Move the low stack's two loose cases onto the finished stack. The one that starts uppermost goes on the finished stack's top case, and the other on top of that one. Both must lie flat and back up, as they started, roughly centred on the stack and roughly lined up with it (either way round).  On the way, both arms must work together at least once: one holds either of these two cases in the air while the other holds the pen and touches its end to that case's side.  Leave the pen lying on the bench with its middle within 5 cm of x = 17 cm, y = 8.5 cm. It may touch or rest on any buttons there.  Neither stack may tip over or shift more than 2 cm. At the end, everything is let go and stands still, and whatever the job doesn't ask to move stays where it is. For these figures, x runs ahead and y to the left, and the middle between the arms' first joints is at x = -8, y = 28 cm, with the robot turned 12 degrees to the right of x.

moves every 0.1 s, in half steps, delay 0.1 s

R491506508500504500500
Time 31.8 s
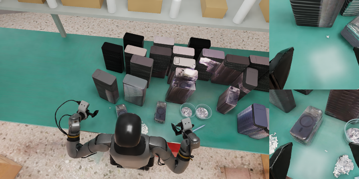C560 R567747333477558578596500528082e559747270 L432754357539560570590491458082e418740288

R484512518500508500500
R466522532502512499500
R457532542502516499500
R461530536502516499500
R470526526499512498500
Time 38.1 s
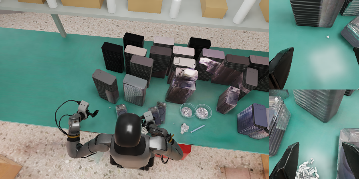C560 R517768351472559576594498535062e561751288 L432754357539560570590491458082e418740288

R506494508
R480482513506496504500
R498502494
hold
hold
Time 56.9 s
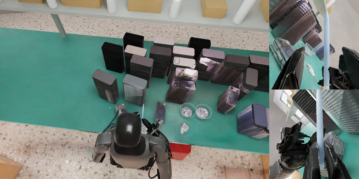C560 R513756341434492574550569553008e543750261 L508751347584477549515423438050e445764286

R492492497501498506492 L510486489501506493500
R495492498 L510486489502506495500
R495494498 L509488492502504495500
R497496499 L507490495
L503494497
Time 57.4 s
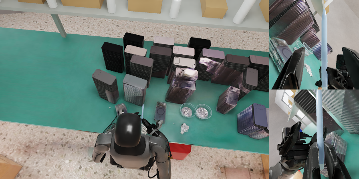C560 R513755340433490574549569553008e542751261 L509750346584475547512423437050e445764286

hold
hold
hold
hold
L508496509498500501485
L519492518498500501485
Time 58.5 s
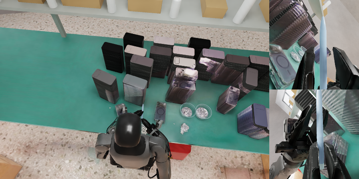C560 R512755340433490574548570553008e542751261 L515746350584473547511423437022e450766291

L503506501
L501504502
L501504502
L501502502501500502481
L501502502501500502481
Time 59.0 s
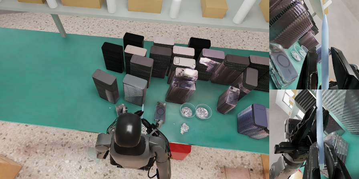C560 R512755340433490574548570553008e542751261 L515747350584474547511423437014e450767292

L501502502501500502491
L500502500501500502491
L500502500500500500491
hold
hold
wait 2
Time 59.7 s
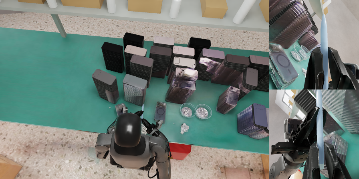C560 R512755340433490574548570553008e542751261 L515747349584473547511423437009e450767292

R497500499500500500526
R497500499500500500526
R500502500500502500519
R503504501
R503504501
R501504502
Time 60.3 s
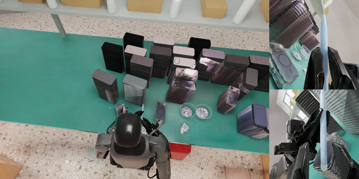C560 R512754340433489574548570554033e541751260 L515748350584474547512423437009e450767292

hold
R510504489
R519504479
R538506477499504494500
R551504482499510487500
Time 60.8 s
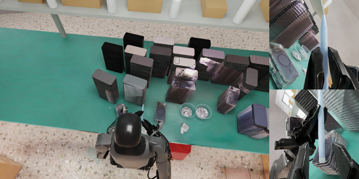C560 R514756338433491574549570552033e542749259 L515747350584474547511423437010e450767292

R564510507497522473506
R568512531494532461506
R569516553492538451514
R568520560488538446511
R565526563484538444515
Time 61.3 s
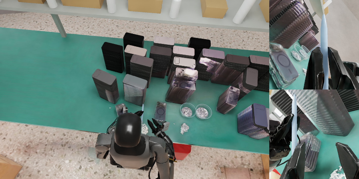C560 R527759342450509586573558536046e544747258 L515747350584474547511423437010e450767292

R564528562481538445510
R560530559475538448514
R560530557471538449510
R557532551469536453515
R554534544464536457511
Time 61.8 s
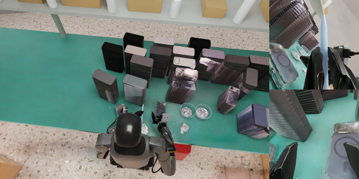C560 R540764357485537592596527505069e549753270 L515747350584474547511423437010e450767292

R546540535463534466509
R540544526463530470505
R530548513470522480500
R518544507479514487500
R510528502491506493500
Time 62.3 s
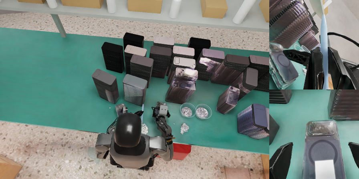C560 R547772364514558580598504481081e549759287 L515747350584474547511423437010e450767292

R508508503
R507496506
R504494505
R504494505
R504494505
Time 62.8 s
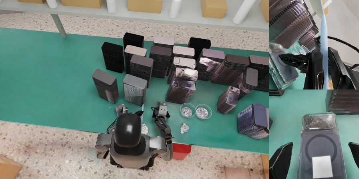C560 R548775364516560578598501479081e549759288 L515747350584474547511423437010e450767292

R504494505
R503496503
R503498501
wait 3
R501508502
R502518504
R501530502
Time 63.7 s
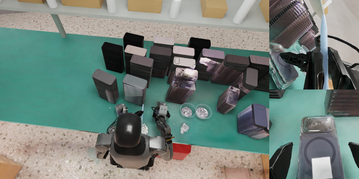C560 R548775365517559579598501479081e549759288 L515747350584474547511423437010e450767292

R498536501
R497534499
R497528499
R497518499
R497510499
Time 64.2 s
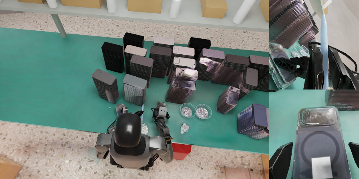C560 R549781365517559579598501478081e549759285 L515747350584474547511423437010e450767292

R497506499
R497504499
R497504497
R497502497
hold
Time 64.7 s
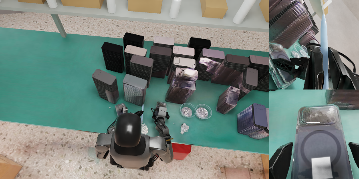C560 R548782365517559579598500479081e549759285 L515747350584474547511423437010e450767292

hold
hold
R500500500501498502481
R500500500501498502481
R500500500500500500488
R500500500500500500488
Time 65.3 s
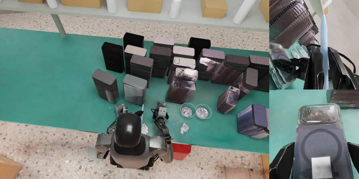C560 R548782365516559579598501479074e549759285 L515747350584474547511423437010e450767292

R501500502500500500488
L504504500501504508491
L508508499502506514491
R500488500 L516516497506516530491
R500478500 L521524498509522540491
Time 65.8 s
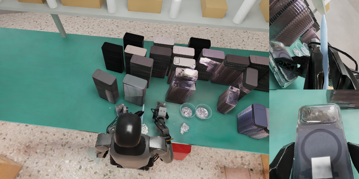C560 R548782365516559579598501479074e550759285 L516748349587479544514425436010e449766295

R506456493500492500490 L526530495513532549491
R510444487500482500490 L528534494517534554491
R519450474501468502490 L528540494520538557491
R522464464502458504490 L528546494520538557491
R530474459502454504490 L526546495521540554491
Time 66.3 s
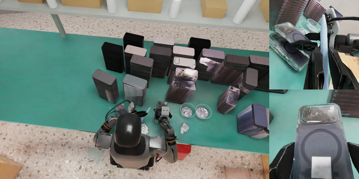C560 R551774361506561579600499492074e556754283 L522754348598509520521444420010e445762313

R528472464506452504490 L523546499523540553491
R538474462505452502490 L520546500526540554491
R544472461507452501490 L519546503528538553491
R545472463508456499490 L519544503530538550491
R544472466508460499490 L519542505532540549491
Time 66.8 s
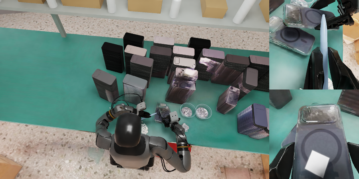C560 R558771350474561575595503530074e566739271 L528762346589545493508470405010e450750333

R535480474506470498490 L519538509533542547491
R530484483503478497490 L520536511533542547491
R520492491503490497490 L520530515531536541491
R515494495 L521526519529532536491
R511496500 L520516526521520524491
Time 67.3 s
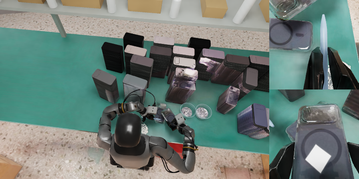C560 R562768346460559570587502548074e567735270 L533770344563575480479491403010e463735344

R511496500 L522506530515510513491
R511496500 L515496529508500503491
R511496500 L509488525506496499491
R509496500 L505484522505494496491
R504498500 L504484520505494496491
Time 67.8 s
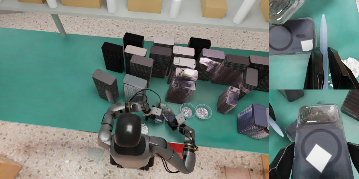C560 R563768346461559571588501548074e567735269 L535774345553582479470495405010e470730344

L506482519505494496491
L506482519505494496491
L505484517503496497491
L505490511
L502496506
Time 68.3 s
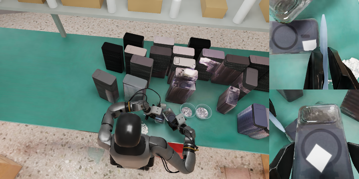C560 R563768346461559571588501548074e567734269 L535772347554582481472497404010e470730345

hold
hold
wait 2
L506496504
L512494508
L517496514
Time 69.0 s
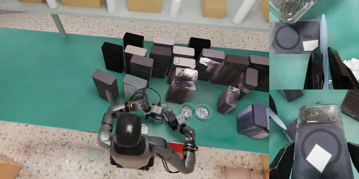C560 R563768346461559571588501548074e567734269 L536771348555582482472497404010e471729345

L520498515
L518502516
L515504513
L512506512
L509506511
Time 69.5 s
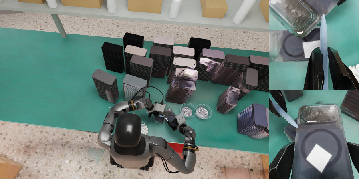C560 R564768346461559571588501548074e567734269 L541770350555581481472497404010e476727344

L503504507
L501504506
R495500498 L500504504
R495500498 L500504504
R495500498 L500504504
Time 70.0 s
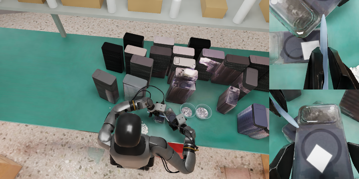C560 R564768346463559571589500547074e567734269 L542770350555581480472496404010e477727343

R496500500 L498504505
R496500500 L500502504
R496498500 L500502504
R496498500 L498502505
R496498500 L500502504
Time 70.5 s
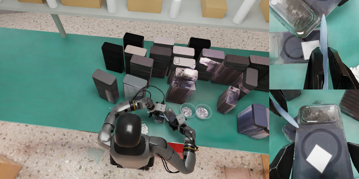C560 R564768346462559571589500547074e567734269 L542770350554582480471496404009e477727343

R496498502 L500502504
L500502504
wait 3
L491500500
L481500495
L474504491
L475506487
R509504500 L487504486
R515506500498508496490 L497502484493504499491
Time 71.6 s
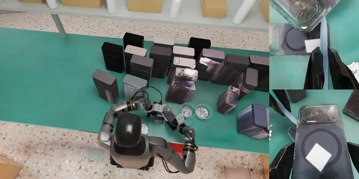C560 R562767345458558570586502550074e567734269 L538772352554583485474500404009e474728344

R515506500498508496490 L506500484493504499491
R511504500 L511500486493504499491
R509502500 L506500489491504500491
R506502499 L502498490493504499491
R504502500 L500496489494504501491
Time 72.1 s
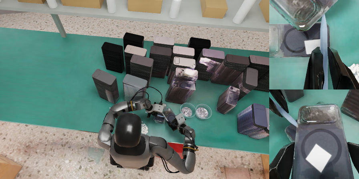C560 R563768346461559571588501548074e567734269 L539772351555582485474499404009e474729344

L500498489496504500491
L500498489494502501491
L499498487494504501491
L500498489
L501498493
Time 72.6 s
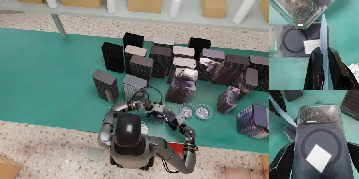C560 R563768346461559571588501547074e567734269 L539772351554582483473498404009e474728344

L501498497
hold
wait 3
L503496501
L505494502
L506496504
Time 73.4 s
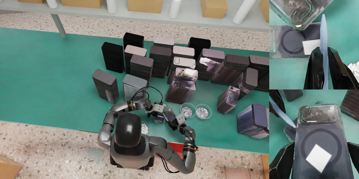C560 R564768346461559571588501547074e567734269 L539772350554582482472497404009e474728344

L508498503
L508500503
L506500504
L504500505
L502502504
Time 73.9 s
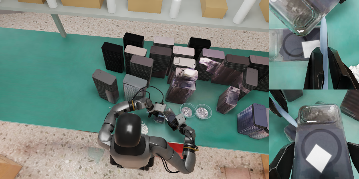C560 R564768346461559571588501547074e567734269 L541771351555582481472496404010e476727343

hold
hold
hold
L485502505
L471502508
L456504504503490503491
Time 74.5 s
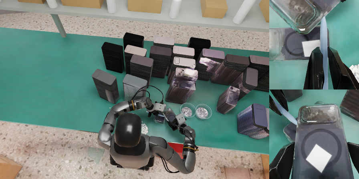C560 R564768346462559571588501547074e567734269 L540771352555582482473497404010e475728344

L449506494503478507491
L445508485502462510491
L446508480502452510491
L449512487501448508491
L453510497502448506491
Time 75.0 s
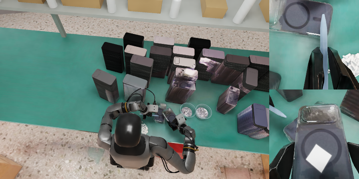C560 R564768346461559571588501547074e567734269 L528774351552585498498499400010e467734344

L466508502502456504491
L473506503501466502491
L480510500498468501491
L481518502497464499491
L489528516496454495491
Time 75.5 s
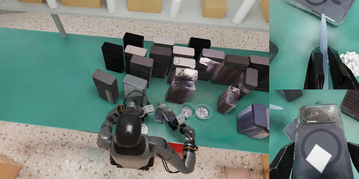C560 R564768346461559571588501547074e567734269 L522776353548586518531502405010e465744339

L502534530498446490491
L529542551500450489491e508514488
L549548564503460488491e522494501
L543550553506478493491
L531552530503490497491
